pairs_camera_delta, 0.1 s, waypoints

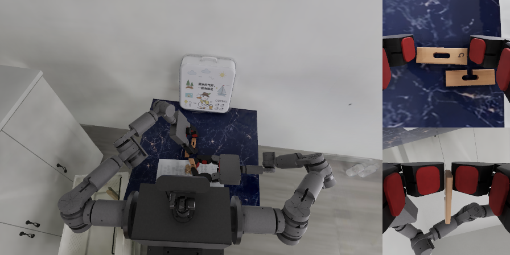R -12 231 1258, -99 -1 10, -8 68 -73, 1. L 29 113 1478, 45 50 74, -11 85 -51, 70. Camera 1333, 1 -54 -84

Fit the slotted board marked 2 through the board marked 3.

R: position x=+0 y=+0 z=+0 rotation rx=+0.2 ry=+0.0 rz=+0.0 grip=-1 | L: position x=+0 y=+1 z=-1 rotation rx=-0.4 ry=+0.0 rz=+0.4 grip=-12
